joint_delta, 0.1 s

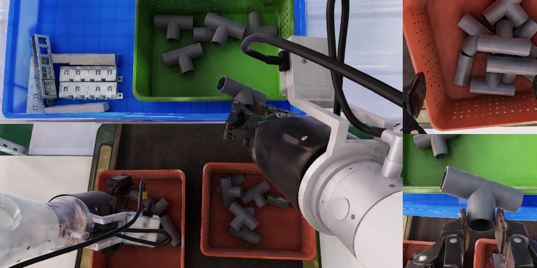R joints 123 -73 -78 75 -106 -73 149, 617 -10 451, 55 28 -79, 13 -96 -25, 21. L joints -106 59 85 -64 95 78 -26, 468 203 214, 12 -13 -98, -98 14 -14, 88. Camera 455 18 896, 26 8 -96, 6 -100 -6

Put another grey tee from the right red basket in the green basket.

R491489472476474555483479 L524530515542506499529499
